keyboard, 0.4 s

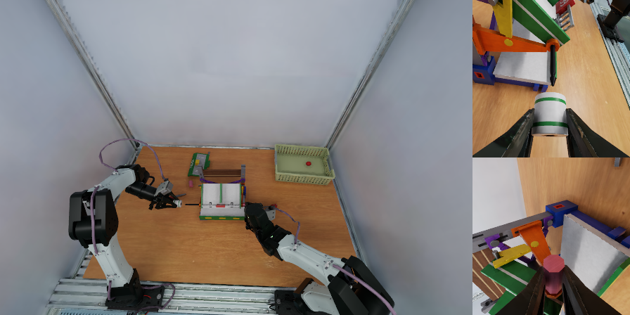R 49 767 367, -25 53 81, 0 83 -55, 15. L -256 765 376, 85 51 -14, -1 -25 -97, 29. Camera 895, 0 77 63, 100 0 0

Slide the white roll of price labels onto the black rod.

R> x15 L> d8 f1 s1 q1 l1 x29
